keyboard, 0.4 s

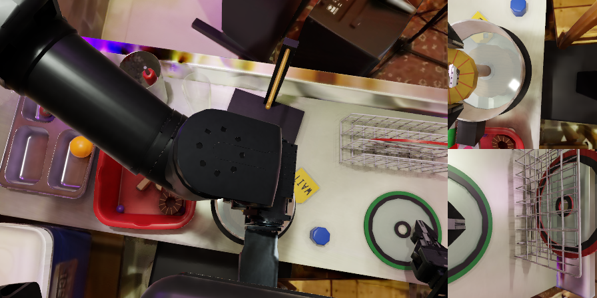R 429 734 -10, 11 69 71, 99 0 -15, 0. L 52 575 45, -1 100 -1, -99 0 11, 62. Camera 802, 0 97 23, 100 0 0

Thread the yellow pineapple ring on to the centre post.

L> d1 f1 w1 x3
